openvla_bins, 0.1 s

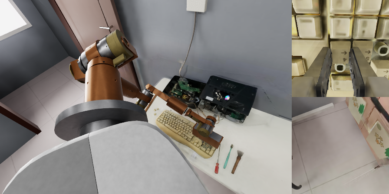R 851 579 340, 74 20 64, 41 62 -67, 84. L 372 291 881, 21 64 74, 73 40 -55, 13. Base. Head 65 56. Camera 952, -18 -64 -74

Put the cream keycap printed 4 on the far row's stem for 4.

128 128 128 128 128 128 254 129 129 127 127 129 129 66 128 128 128 128 128
